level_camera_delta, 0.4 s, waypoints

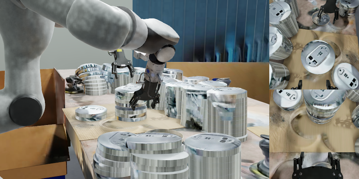R 33 278 1071, -18 85 50, 94 0 35, 69. L -45 213 1358, 25 87 -44, -87 0 -49, 69. Camera 385, 0 20 98, 100 0 0

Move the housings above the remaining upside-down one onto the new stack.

R497445623496482498501 L489511487500500501501
